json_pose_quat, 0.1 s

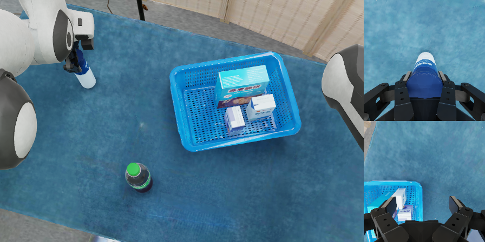R 609 -291 333, 0 0 -100, -89 -46 0, 84. L 608 412 147, 0 0 -100, -92 -39 0, 42. Camera 225 -25 1082, 30 9 -95, 30 -96 0
{"right": {"position": [0.609, -0.291, 0.333], "rotation": [0.000, -0.854, 0.520, 0.001], "gripper": 0.084}, "left": {"position": [0.608, 0.412, 0.147], "rotation": [0.002, -0.833, 0.554, 0.001], "gripper": 0.042}}

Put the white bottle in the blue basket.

{"right": {"gripper": 0.085}, "left": {"position": [0.605, 0.412, 0.152], "rotation": [0.003, -0.833, 0.554, 0.001], "gripper": 0.002}}
